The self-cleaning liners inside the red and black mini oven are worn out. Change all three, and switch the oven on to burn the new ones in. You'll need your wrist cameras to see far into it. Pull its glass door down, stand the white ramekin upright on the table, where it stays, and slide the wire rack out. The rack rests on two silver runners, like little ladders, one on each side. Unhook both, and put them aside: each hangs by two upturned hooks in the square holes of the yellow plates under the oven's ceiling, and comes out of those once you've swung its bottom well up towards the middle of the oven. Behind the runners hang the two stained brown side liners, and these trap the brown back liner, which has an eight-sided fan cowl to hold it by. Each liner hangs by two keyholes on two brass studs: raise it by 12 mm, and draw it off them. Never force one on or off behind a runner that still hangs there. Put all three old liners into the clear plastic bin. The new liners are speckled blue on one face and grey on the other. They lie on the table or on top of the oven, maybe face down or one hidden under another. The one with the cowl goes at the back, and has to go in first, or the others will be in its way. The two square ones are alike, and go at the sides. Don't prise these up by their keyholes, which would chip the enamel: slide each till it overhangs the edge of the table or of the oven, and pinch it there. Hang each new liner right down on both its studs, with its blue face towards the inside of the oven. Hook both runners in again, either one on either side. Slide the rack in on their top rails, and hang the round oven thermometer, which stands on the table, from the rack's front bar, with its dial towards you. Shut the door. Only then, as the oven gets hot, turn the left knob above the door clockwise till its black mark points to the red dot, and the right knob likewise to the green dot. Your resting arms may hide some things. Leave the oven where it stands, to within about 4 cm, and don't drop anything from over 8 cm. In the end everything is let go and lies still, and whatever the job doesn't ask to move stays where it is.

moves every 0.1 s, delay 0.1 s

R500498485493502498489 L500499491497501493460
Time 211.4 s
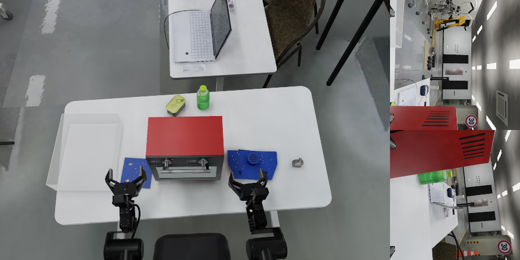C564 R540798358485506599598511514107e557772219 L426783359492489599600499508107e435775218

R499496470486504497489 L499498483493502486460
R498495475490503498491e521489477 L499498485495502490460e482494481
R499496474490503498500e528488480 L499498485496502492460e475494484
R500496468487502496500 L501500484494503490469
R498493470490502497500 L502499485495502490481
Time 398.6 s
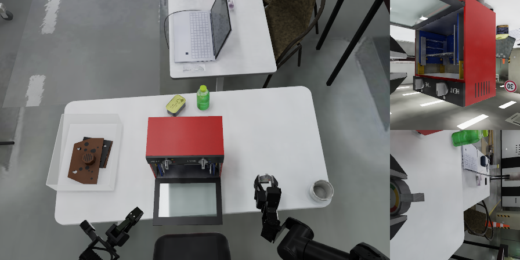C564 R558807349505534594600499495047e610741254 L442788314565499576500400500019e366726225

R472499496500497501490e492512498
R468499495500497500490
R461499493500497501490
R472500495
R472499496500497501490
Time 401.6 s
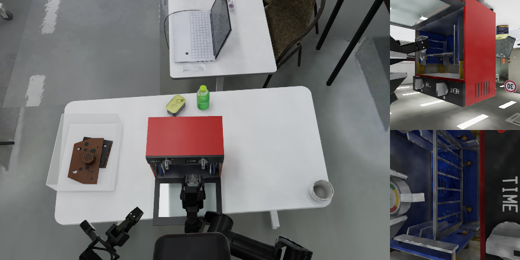C564 R491806351501534594600499499047e566769264 L442788314565499576500400500019e366726225

R500499508500503500490
R500499508501503500490
R500500506
R500500503
R500499501
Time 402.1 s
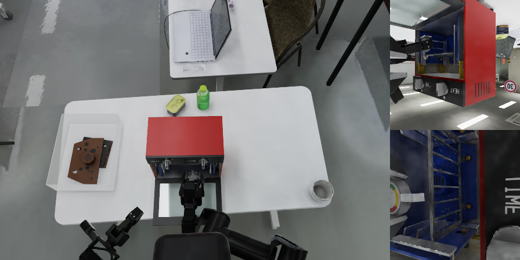C564 R490806353505533594600499495047e563770265 L442788314565499576500400500019e366726225

hold
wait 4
R501499507500501500490
R502499514500502501490
R501499517
R500500514
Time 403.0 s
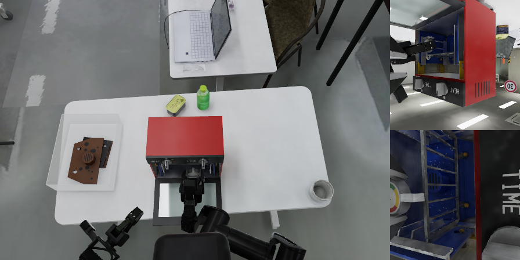C564 R491806357506533594600500494047e562770266 L442788314565499576500400500019e366726225

R500500512
R500499510
R500499509
R500502505
R500505502
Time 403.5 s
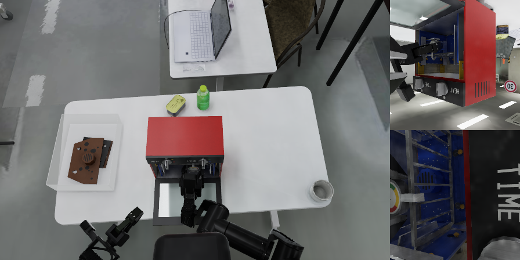C564 R491806362506533594600500493047e560769268 L442788314565499576500400500019e366726225

R499507500
R499507499e499498504
R499506498500500500518e501498504
R500502500500500499518
R501501500499500499516
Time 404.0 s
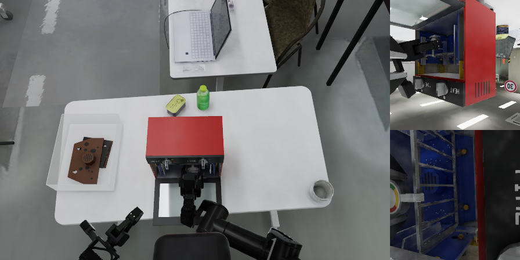C564 R491808362506533594600500493058e559769270 L442788314565499576500400500019e366726225

R501502499499500499505
hold
hold
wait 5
R499498494 L501514494497498500487
R498495488 L503527488494496501487
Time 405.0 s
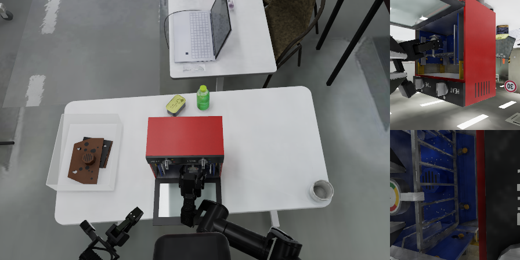C564 R491808362507533594600499493063e560769270 L442789313565500576500400500017e366727224

R497495484 L504535485492494501492
R498498488 L503523490495496500500
R498496485 L503523490495496500500
R498493479 L502529489494496501500
R496492475 L504535485492495500500
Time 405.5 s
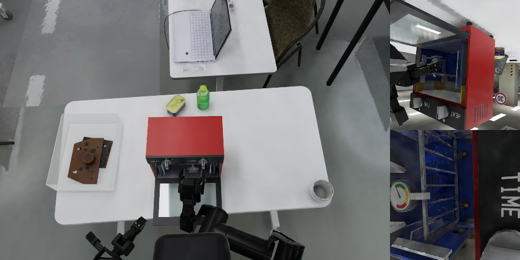C564 R490805355507533594600499493063e562769268 L444802307559508580500401510003e370734218

R497496483 L502523491495496500500
R504494485501498501463 L503522492496496501500
R512490482502497500463 L503529491495496501500
R516489479502497500473e524500479 L505536487493495500500
R510493486501498500491e513502481 L503524492495497501500
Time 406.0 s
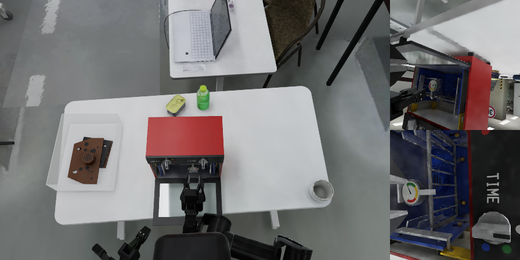C564 R493799346503530595600500497028e570768263 L446819301552518583499402522003e377743213

R516493487501498500500 L505523500497498501500
R524487487503496500500 L506530507e521524497
R530485487504495500500 L508535507499499500500
R531486486504495500500 L508525514
R531486485504495500500e538482480 L511514520
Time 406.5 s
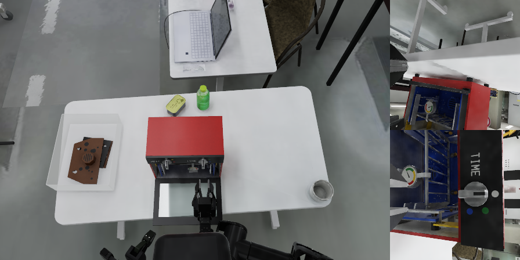C564 R504793340497526597600501503026e584764256 L449832302550522584500403525003e385752212

R530487486504495499500e534481481 L512508521
R531486486504495499500 L510500517501500499500
R532484487504495500500 L509492515503500499500
R533483487505495500500 L509488514504500500500
R521490492503497499500 L506491510
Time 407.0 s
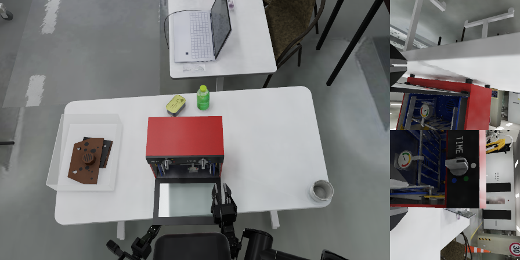C564 R519785334488518598599501512026e601752250 L453832310550519584499402522003e389757215

R524488494504497499500 L503477507507500500500
R531477495507495501500 L501461508512500499500
R541472499509494500500 L501453512514500499500
R541471503510494499500 L501451518516499499500e499498496
R525483503506496499500 L501454523514499499500e501500499
